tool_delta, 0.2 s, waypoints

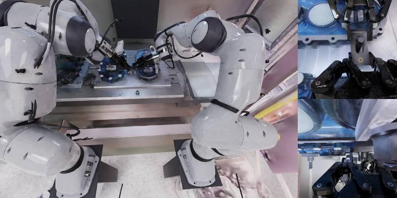R -92 606 753, -90 42 -6, 7 0 -100, 42. L -136 624 749, 64 77 5, 7 0 -100, 41. Camera 683, 4 81 58, 100 -5 0

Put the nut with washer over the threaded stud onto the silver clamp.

R491504474500500500499 L498501501500500500460
